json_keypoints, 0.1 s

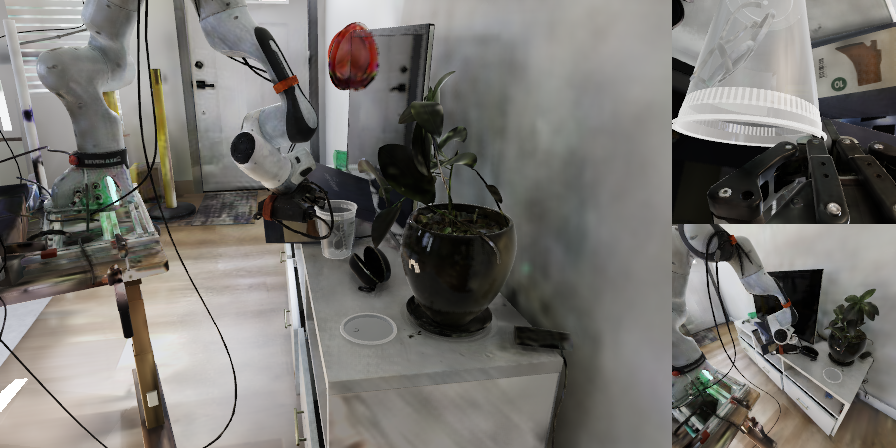R 511 -212 153, 69 39 -61, -53 84 -6, 8. Camera -1 -1367 567, 41 84 -35, 90 -44 0
{"arm": {"points": [428.6, -259.4, 226.3, 518.7, -224.0, 154.0, 504.0, -200.7, 152.3]}}

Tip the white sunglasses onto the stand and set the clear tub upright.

{"arm": {"points": [427.0, -292.8, 266.1, 512.3, -253.3, 190.9, 505.3, -235.1, 195.1]}}
